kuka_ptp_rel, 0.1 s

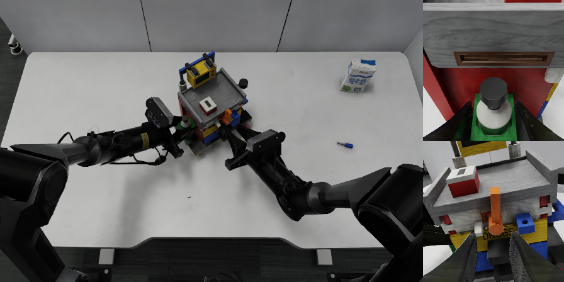R joints 42 107 -31 7 -63 5, 343 -32 141, 80 58 -17, 55 -82 -18, 27. L joints -14 108 -44 59 -41 -24, 380 87 96, 50 -71 -49, -82 -58 0, 32. Camera -14 16 840, 43 1 -90, 2 -100 0

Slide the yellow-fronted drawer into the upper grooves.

R: PTP_REL {A1 -0.36, A2 0.63, A3 -0.98, A4 -0.33, A5 0.39, A6 -0.13}
R: GRIP(25.8)
L: GRIP(0.0)
